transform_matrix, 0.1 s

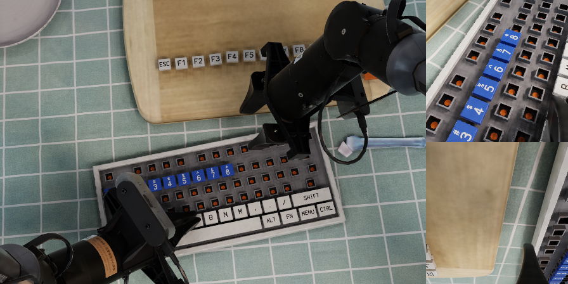R 312 -38 61, -9 48 -87, -99 -16 2, 43. L 200 51 31, 43 -69 -58, -85 -53 0, 0. Camera 12 5 872, 33 1 -94, -3 -100 -3
right matrix: 0.131 -0.987 -0.091 0.312 -0.861 -0.158 0.484 -0.038 -0.492 0.015 -0.870 0.061; gripper: 0.043
left matrix: 0.302 -0.850 0.432 0.200 -0.489 -0.527 -0.694 0.051 0.818 -0.002 -0.575 0.031; gripper: 0.000

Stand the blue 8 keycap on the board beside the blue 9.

right matrix: 0.140 -0.985 -0.102 0.268 -0.859 -0.172 0.482 0.000 -0.493 0.021 -0.870 0.053; gripper: 0.044
left matrix: 0.318 -0.849 0.422 0.197 -0.510 -0.529 -0.678 0.055 0.799 0.000 -0.601 0.025
